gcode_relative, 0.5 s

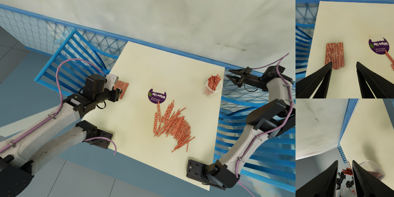R 573 -354 114, 42 84 -36, -39 -19 -90, 32. L 264 265 127, 68 -12 -73, -11 -99 6, 54. Camera 40 12 699, 36 11 -93, 29 -96 0

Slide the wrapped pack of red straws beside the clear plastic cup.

T1 G91 G1 X0.0 Y0.0 Z0.0 A0.0 B0.0 C0.0 S31.8
T2 G91 G1 X-10.6 Y23.9 Z-30.8 A0.6 B1.8 C2.6 S51.2
